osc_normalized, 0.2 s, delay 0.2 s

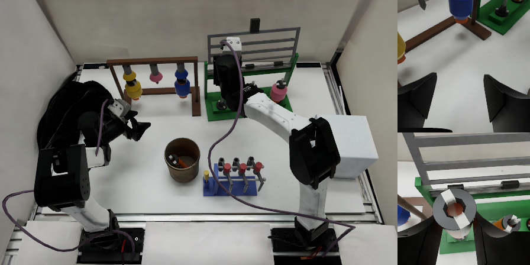R 521 -65 228, 96 2 -28, 2 -100 1, 38. L 391 235 127, 73 -67 -13, -68 -73 0, 68. Camera -178 14 954, 52 1 -85, 0 -100 -2

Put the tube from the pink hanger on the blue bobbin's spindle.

[-0.002, -0.001, -0.065, 0.000, 0.000, 0.000, 1.00, 0.000, 0.000, 0.000, 0.000, 0.000, 0.000, -0.63]
